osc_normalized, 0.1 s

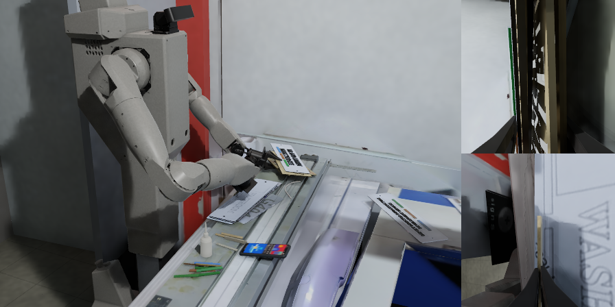R 312 188 50, -36 55 -76, 86 -12 -50, 2. L 376 577 35, 92 26 -30, -27 -14 -95, 38. Camera 936 -1583 896, -33 88 -34, 94 35 0

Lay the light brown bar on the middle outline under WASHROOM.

[-0.019, -0.018, -0.048, -0.019, 0.007, 0.013, 1.00, -0.010, -0.007, -0.022, -0.010, 0.087, -0.002, -0.22]
